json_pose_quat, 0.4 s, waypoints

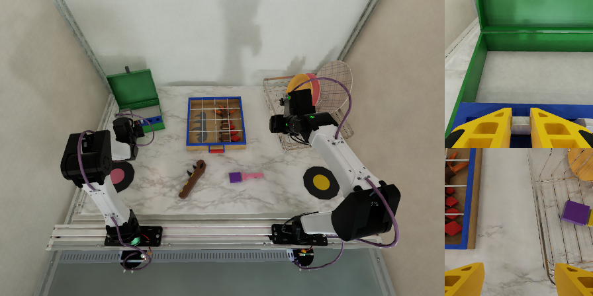R 364 -245 212, 60 4 -80, 4 -100 -2, 53. L 476 392 67, 88 25 -40, 28 -96 0, 14. Camera -116 -2 854, 51 -2 -86, -1 -100 2
{"right": {"position": [0.364, -0.245, 0.212], "rotation": [0.017, -0.948, -0.014, -0.317], "gripper": 0.053}, "left": {"position": [0.476, 0.392, 0.067], "rotation": [0.076, -0.827, -0.119, -0.544], "gripper": 0.014}}

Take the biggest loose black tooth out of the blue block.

{"right": {"rotation": [0.017, -0.948, -0.014, -0.318]}, "left": {"position": [0.457, 0.375, 0.142], "rotation": [0.056, -0.840, -0.166, -0.514], "gripper": 0.007}}
